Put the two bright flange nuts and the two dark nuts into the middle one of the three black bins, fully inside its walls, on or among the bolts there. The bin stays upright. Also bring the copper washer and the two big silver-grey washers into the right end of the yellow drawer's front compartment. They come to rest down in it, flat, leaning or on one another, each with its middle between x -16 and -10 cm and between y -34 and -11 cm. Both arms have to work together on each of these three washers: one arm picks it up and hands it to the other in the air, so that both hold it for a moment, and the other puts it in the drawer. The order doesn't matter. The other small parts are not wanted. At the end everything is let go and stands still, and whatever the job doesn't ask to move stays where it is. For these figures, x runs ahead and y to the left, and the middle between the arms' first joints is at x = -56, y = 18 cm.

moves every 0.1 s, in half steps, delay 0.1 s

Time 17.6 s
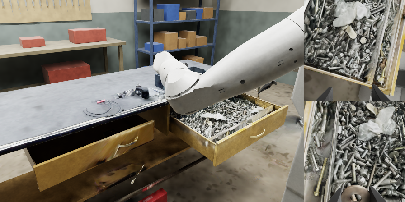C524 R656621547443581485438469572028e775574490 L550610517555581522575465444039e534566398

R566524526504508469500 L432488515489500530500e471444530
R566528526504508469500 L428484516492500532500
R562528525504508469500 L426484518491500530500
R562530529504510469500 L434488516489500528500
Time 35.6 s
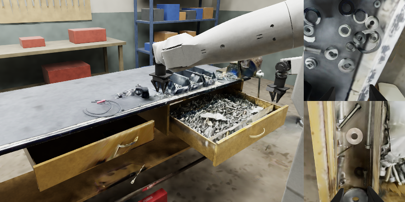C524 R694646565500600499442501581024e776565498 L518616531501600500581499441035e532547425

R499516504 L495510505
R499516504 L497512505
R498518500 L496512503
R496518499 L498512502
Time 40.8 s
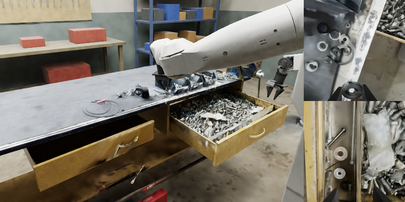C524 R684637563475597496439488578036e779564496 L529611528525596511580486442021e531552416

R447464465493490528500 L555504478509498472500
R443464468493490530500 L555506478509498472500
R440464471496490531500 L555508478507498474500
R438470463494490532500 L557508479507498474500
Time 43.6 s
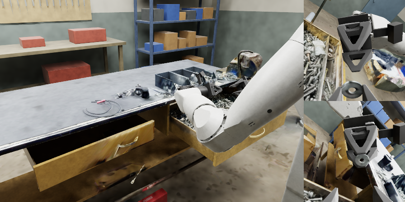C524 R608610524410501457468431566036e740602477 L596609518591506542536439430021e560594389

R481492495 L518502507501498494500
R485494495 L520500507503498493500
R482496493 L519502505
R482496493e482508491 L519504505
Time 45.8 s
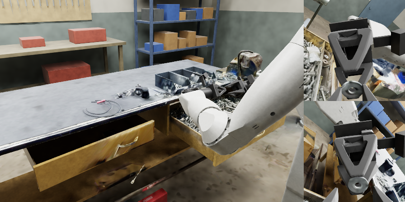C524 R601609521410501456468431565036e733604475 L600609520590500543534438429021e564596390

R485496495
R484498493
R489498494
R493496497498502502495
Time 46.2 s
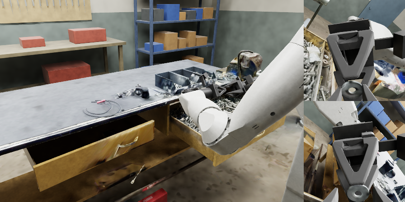C524 R598609520410501456468431565036e732605475 L600609520590500543534438429021e564596390

R498498502498502502495
R498500500500500500490
R500498500500500500490
R500498500500500500490
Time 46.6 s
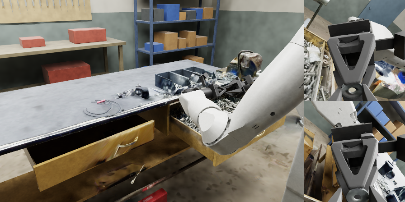C524 R598608520410500457468431565025e731605474 L600609520590500543534438429021e564596390

R500500500500500500490
R500502500500500500490
R500500500500500500495
R500500500500500500495
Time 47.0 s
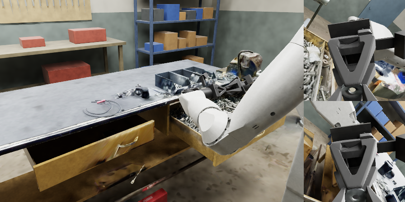C524 R598608520410500457469431565021e731605474 L600609520590500543534438429021e564596390

R500500500500500500495
R500500500500500500505
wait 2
L500500500500502500514
L500500500500500500513
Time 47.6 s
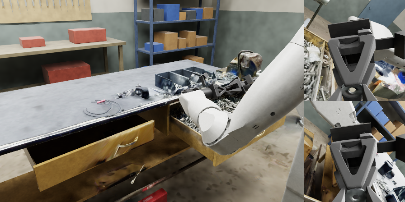C524 R598608520410500457469431565021e731605474 L600609520590500543534438429024e564596390

L500500500500500500509
hold
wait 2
R527502511501502494500 L472500491499504506500
R551504523502504487500 L446500482499506514500
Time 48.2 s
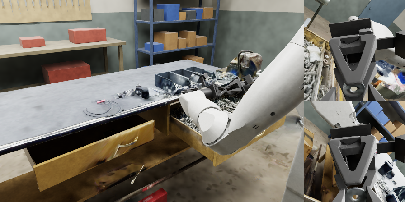C524 R598608520410501457468431565021e734604475 L600609520591500542533438428033e561594390

R567504530504508477500 L420498486499510529500
R575514533506510464500 L405496493499512539500
R572514525505510462500 L407490503499514541500
R570512524506510464500 L414486506499514539500
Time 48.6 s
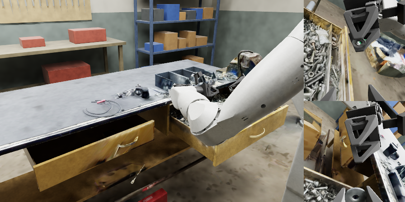C524 R611609527409521463459437566021e744600477 L585611517592521534540446426033e552587393

R570516524506510464500 L416488510499514539495
R570518524508510464500 L419490511499514539495
R570518524508510464500 L417488515499514541495
R570518524506508464500 L418486517499514541500
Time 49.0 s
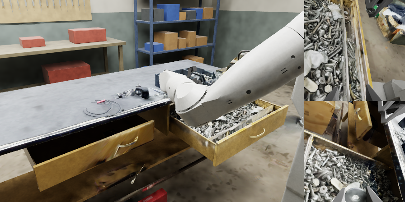C524 R622612531414541470451444567021e755594480 L573610518587543524544455422028e543577399

R570520524505508462500 L414486520499514539500
R568522526505510462500 L417486522501514538500
R568520524506510464500 L421486523501514538500
R567522522506510464500 L423488523499514537500
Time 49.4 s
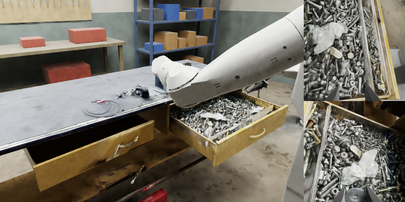C524 R637617537427565478442458569021e764586484 L556609521572568514546468417026e536565408

R567526522508510464500 L421488525499514537500
R565526522508510464500 L424488528499514539500e480436546
R565528522506510464500 L428488530499516539500e483436548
R565530520506510464500 L423486533499516541500
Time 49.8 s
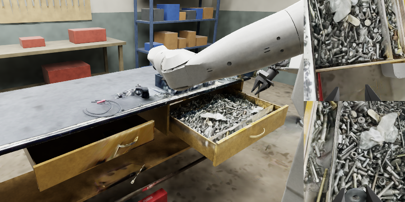C524 R650623542445582486438470573021e770579488 L542611524553585505544478413026e533555416

R563532521506510464500 L421484537501514538500
R561532521506510464500 L427486536501516536500
R557536522506510464500 L431498531499516539500
R554536527508510466500 L433502533499514539500
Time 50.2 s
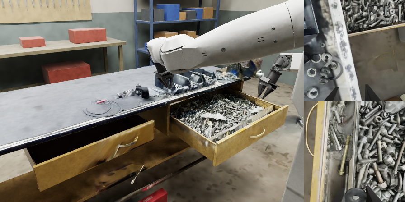C524 R662631544467594492437485576021e773574492 L525609530528596500539489408026e532547425

R548544526508510466500 L437504534501514536500
R543546523506510466500 L439506534500514535500e510468545
R523528516502506479500 L462500525500510522500e506472531
R511522516503506485500 L470502522500508520500
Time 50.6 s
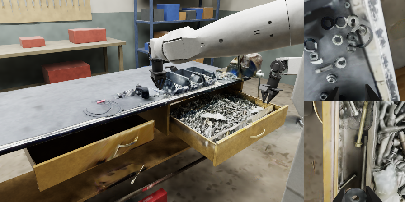C524 R671640546488599496439496579021e771573495 L515613535506600497532496405026e534542432

R508528513505506483500 L468510524500508522500
R507534507505506481500 L471520520498508521500
R500526502502504487500 L486518515499506514500
R497516507 L496514509501504506500
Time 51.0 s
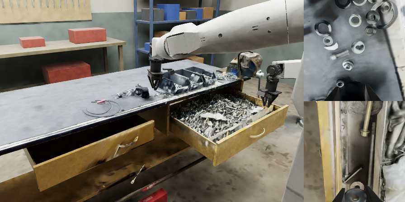C524 R673646547500600498441501581021e768575497 L509615539493600497527500404026e536541436

R498514511 L498514502
R499516506 L498516498
R498516502 L497518496
R498516498 L499518496
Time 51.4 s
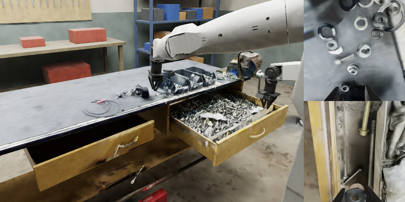C524 R673648549501600499442501582021e767576497 L509616540492600498526501404026e537541437

R498516500 L500518498
R500516502 L502516500
R500510500 L502510502
R500504500 L502506500
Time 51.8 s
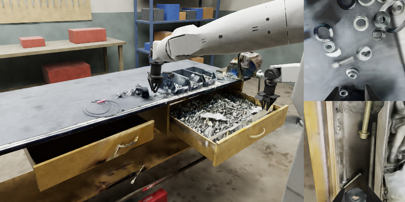C524 R673651549500600499442501582021e766577496 L509619540492600498527501404026e538543437

hold
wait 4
R498520500 L500512498500502500500
R496540499 L500522498500504500500
R495554495 L499528496498504498500
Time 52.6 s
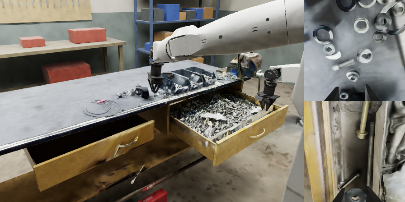C524 R673654550500600500442500582021e765578496 L509620540492600499525501403026e539543438

R495554493 L502530498498504498500
R498550498 L502524500
R500552500 L502516502
R500532500500502500514 L502508500500500500495
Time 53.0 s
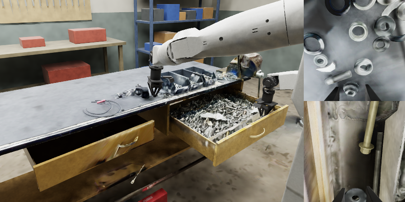C524 R672665549500600500442500582021e762582494 L509625539493600498524500403026e540545439

R499512496500502500506 L500504500500500500495
L500504502502500500490
L500504500502500500490
L500504500500500500491
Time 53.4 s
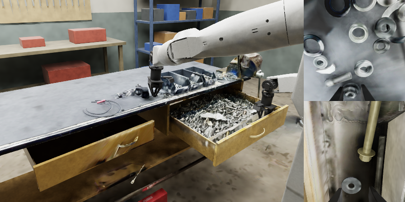C524 R672666549500600500442500582027e761583493 L509625539493600498524500403015e540545439

L498504500500500500493
L500504502502500500495
L500504500500500500495
R500450500 L500472500500500500505
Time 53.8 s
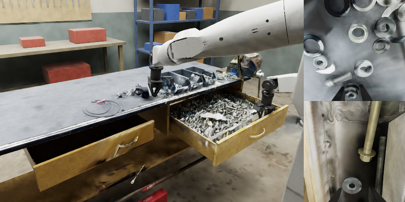C524 R672666549500600500442500582027e762582493 L509625539493600498523500403015e540545439

R500402500 L500440500
R499420504 L498446500
R505470515 L488460502
R507504503 L492480501
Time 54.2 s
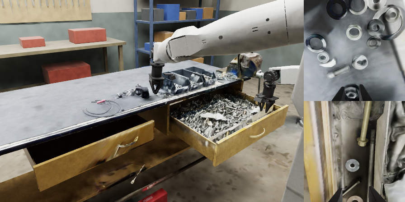C524 R672652550500600501443499582027e765579495 L510619540493600499522501403015e538543438

R500510492 L498492498
R501506496 L497494496
L497494496
L499494496
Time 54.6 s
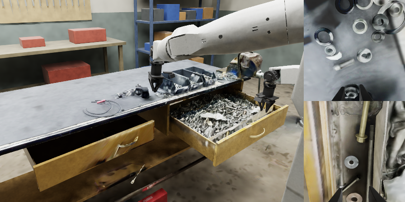C524 R672653549500600500442500582027e765578496 L510618540493600499523500403015e538542438

L500496498
L498498498
hold
hold
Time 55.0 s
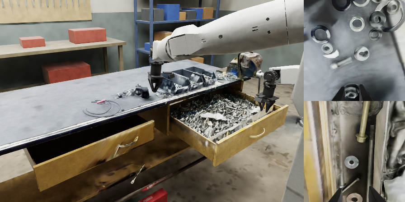C524 R672653549500600500443500582027e765578496 L509618539493600498523500403015e538542437

hold
R500470500 L514474512502498500500
R500440500 L526452520504496499500
R498420500 L537442534510492498500
R503416507 L545444543512490498500
R503418507 L549458542509490496500
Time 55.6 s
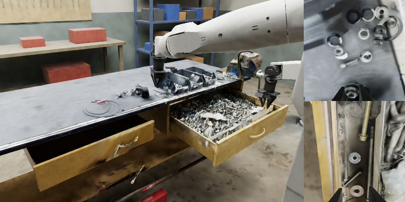C524 R672642548500600499443501582027e767575498 L515609544494600502529504404015e537540438

R499418504 L552468541509490496500
R499448504e514460530 L538482528506494497500
R499478504e509468525 L542484529506494497500
R503492506 L548480538507490497500
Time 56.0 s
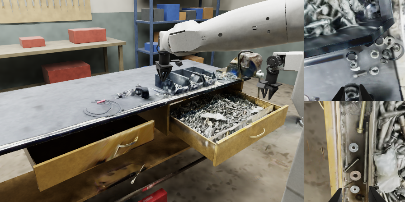C524 R671632547500600499442501582027e769569502 L523605549496600506535507407015e538539440

R503492507 L557478546511488496500
R503496504 L562480549511490496500
L566484549509490496500
Re503484514 L566488549509490496500
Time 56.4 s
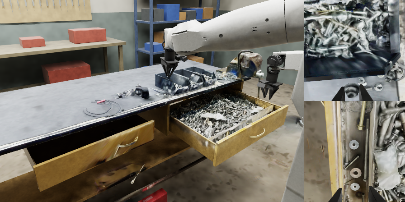C524 R672632548500600500442500582027e770567503 L532600558498599512544512411015e541539444

Re503482514 L566494549509490496500
R503496504 L566498547509490496500
R500494508 L566504547509490496500
L566508549509490496500
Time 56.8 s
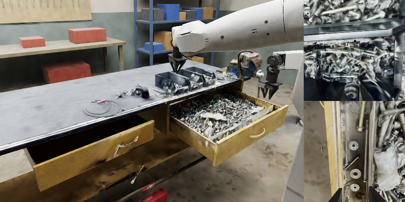C524 R671631549499600500443500582027e771566504 L544598567499598519551517416015e547541449

R501504494 L564516549509490496500e547530532
L562522547509488494500e551532531
Re502486512 L559536544507488495500
Re502486512 L556546540507490495500
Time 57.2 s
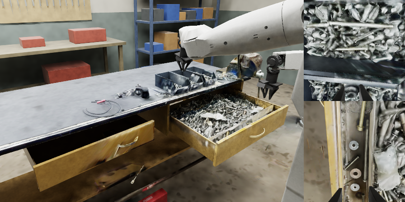C524 R672632548500600499442501582027e771565505 L555601577500597526558521422015e555545455

R501498504 L537532526506494497500
R499498504 L528534519504496497500
L518538519502494500500
R499502496 L514540520504494499500
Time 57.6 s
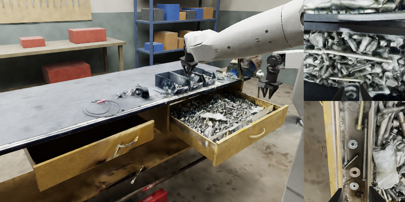C524 R672632548500600500442500582027e771564506 L560607582500596529562523425015e561549458

L518528511
L515528505
L507522507
L506520509
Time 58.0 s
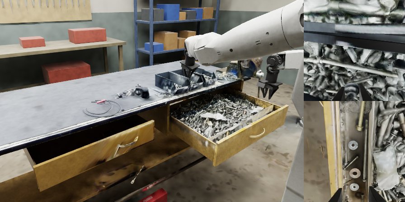C524 R671632548500600500442500582027e771564506 L562612584500596530563523426015e565551460

Re501490508 L503518507
Re501490508 L505520505
L507520503
L507518505
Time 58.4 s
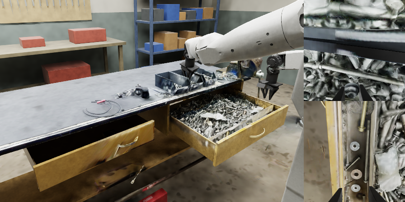C524 R672632548500600499442500582027e771563506 L562615584500596530563523426015e568551461

L505518505
R499504496 L505512503500500500514
L504506501500500500513
L504502501500500500510
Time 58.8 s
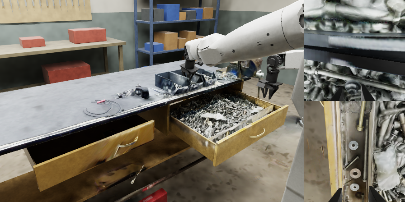C524 R672632548500600499442501582027e771563506 L563617585500596529563523426026e569551462

hold
hold
hold
hold
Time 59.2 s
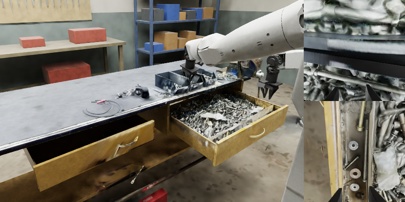C524 R671632548500600499442500582027e771563507 L563617585500596529563523426027e569551462

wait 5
L497472494
L495444487
L483430475500498500500
L462426470498496500500
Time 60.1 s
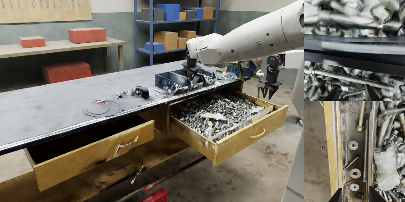C524 R671632548500600499442500582027e771563507 L565611583501596529563522426027e565551459

L452438462496494501500
L449448457496492501500
L446460449496492501500
L445466445494492501500
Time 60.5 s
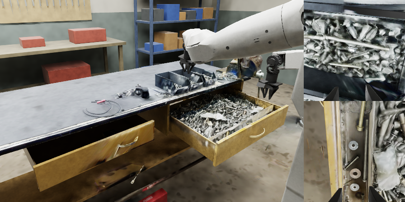C524 R672632548500600500442500582027e771563507 L558601576500596527566520428027e555547454

L443476444494492499500
L443478444494492499500
L441482444494492501500
L440486442494492501500e463504452
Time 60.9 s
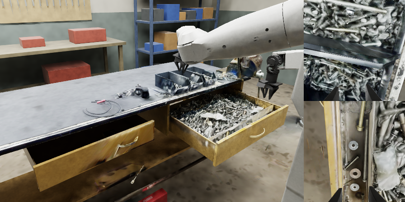C524 R672632548500600500442500582027e771563507 L547597564499598522570516431027e545546444

L443490444496492499500e467506453
L445498443496492499500
L445510437492492500500
L444510437492492500500
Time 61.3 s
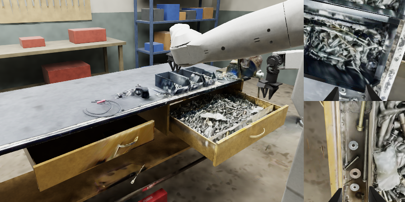C524 R672632548500600500442500582027e771563507 L538595556499598520573514434027e539546437

L444508439494492499500
L444508441494492499500
L446512441493490497500
L446512441493490497500e479510455
